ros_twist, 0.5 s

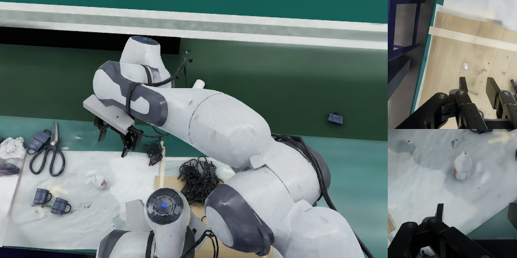R 461 236 87, -51 30 -81, 49 87 2, 80. L 254 32 50, 4 -1 -100, 97 25 4, 30. Camera 95 -28 1019, 43 3 -90, 8 -100 0

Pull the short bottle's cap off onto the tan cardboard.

right_twist: {linear: {x: -0.001, y: -0.001, z: 0.001}, angular: {x: 0.00, y: -0.01, z: 0.00}}
right_gripper: {position: 0.080}
left_twist: {linear: {x: 0.000, y: 0.001, z: 0.054}, angular: {x: -0.01, y: -0.01, z: 0.01}}
left_gripper: {position: 0.030}
